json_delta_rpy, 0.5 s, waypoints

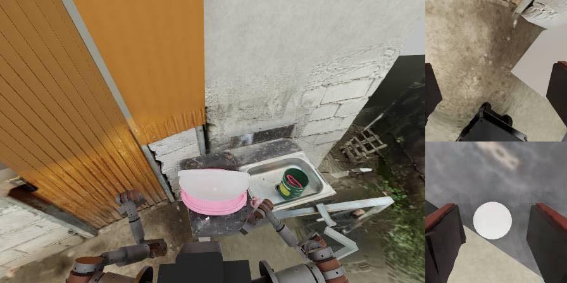R 346 -235 23, 13 17 -98, 76 -65 -1, 42. L 455 456 124, 27 2 -96, 62 -77 15, 72. Camera -87 -40 1275, 70 -1 -72, -3 -100 -3

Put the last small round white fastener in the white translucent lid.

{"right": {"position": {"x": -2.1, "y": 1.0, "z": -7.2}, "rotation": {"roll": 0.0, "pitch": 0.1, "yaw": 0.3}}, "left": {"position": {"x": -0.8, "y": 0.0, "z": -0.6}, "rotation": {"roll": 0.0, "pitch": 0.1, "yaw": 0.0}}}
